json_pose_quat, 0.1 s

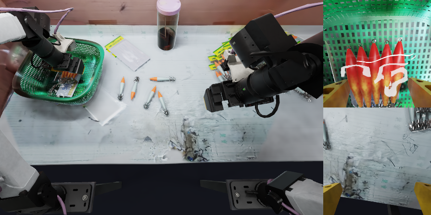R 246 -191 164, 25 5 -97, 19 -98 -1, 94. L 451 361 37, 17 -3 -99, -15 -99 0, 74. Camera 53 0 550, 41 -1 -91, -2 -100 0
{"right": {"position": [0.246, -0.191, 0.164], "rotation": [0.015, -0.988, -0.092, -0.126], "gripper": 0.094}, "left": {"position": [0.451, 0.361, 0.037], "rotation": [0.009, 0.993, -0.076, 0.085], "gripper": 0.074}}

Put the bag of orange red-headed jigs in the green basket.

{"left": {"position": [0.444, 0.360, 0.101], "rotation": [0.007, 0.993, -0.076, 0.093], "gripper": 0.094}}
